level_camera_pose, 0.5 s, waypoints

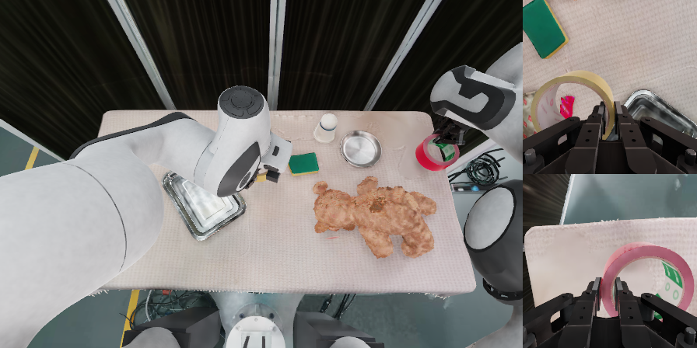R 512 726 403, 0 100 2, -4 2 -100, 14. L -25 689 270, 2 100 2, -34 3 -94, 10. Camera 846, -1 93 36, 100 1 0
R628682351500600502496502400014 L494672317502600502466503406010

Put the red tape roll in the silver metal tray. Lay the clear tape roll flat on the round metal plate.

R628682351500600502495502400000 L547674337504600505444506418000
